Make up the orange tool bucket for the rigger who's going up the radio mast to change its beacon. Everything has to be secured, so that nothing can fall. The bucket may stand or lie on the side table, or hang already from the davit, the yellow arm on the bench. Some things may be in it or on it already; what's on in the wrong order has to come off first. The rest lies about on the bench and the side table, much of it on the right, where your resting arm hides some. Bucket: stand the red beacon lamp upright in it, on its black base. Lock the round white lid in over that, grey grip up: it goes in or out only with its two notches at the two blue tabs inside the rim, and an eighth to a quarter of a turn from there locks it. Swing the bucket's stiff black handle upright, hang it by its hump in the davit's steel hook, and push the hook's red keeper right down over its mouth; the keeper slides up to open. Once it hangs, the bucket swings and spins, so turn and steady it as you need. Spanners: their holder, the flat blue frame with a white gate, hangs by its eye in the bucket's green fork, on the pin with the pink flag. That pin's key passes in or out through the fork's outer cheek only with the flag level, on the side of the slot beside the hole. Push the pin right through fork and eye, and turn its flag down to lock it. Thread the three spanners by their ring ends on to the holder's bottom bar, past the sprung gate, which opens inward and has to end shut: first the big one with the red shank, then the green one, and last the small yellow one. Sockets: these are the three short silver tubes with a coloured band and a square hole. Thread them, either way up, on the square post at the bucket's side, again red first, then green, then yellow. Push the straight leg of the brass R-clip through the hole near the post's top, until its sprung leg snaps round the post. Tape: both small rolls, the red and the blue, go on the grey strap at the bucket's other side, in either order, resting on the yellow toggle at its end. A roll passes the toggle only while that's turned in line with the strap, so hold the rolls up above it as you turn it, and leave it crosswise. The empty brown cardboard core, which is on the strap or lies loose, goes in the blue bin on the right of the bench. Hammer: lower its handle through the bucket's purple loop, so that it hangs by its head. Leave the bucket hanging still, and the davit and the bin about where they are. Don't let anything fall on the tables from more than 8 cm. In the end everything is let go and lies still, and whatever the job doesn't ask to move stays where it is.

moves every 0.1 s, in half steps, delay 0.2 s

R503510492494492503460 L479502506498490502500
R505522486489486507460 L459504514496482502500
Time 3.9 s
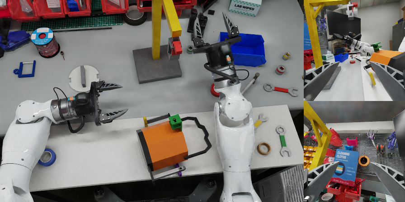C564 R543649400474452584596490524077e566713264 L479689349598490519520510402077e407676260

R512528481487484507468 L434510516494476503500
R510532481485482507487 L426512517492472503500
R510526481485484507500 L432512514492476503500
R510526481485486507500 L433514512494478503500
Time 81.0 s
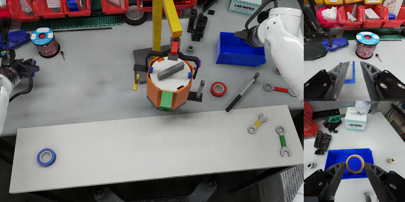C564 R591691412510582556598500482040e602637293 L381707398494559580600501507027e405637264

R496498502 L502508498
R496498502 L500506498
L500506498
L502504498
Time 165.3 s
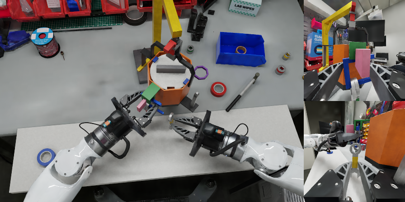C564 R514689329411510544543493590013e632642253 L501673343574479564566503425048e405689227

R490500501
R492500497
hold
hold
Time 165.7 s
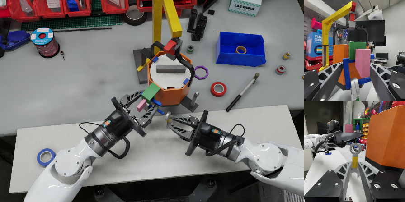C564 R512690330411510545544494590013e631641257 L501673343574479564566503425048e405689227

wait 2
R494498501502508504490
R486500505503514506490
R473506506502512502490
R469508511500510500490
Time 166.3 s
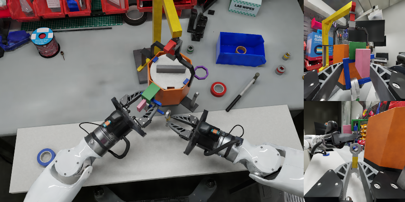C564 R511689331414507550550494586013e629640260 L501673343574479564566503425048e405689227

R465506511500508500490
R467506511498508500490
R471504507498506500490
R477504506500504500490
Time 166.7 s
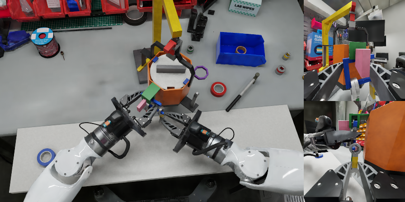C564 R505690335418507557557494582013e624638269 L501673343574479564566503425048e405689227

R483504507
R485504507
R489504509
R489504509500502500490
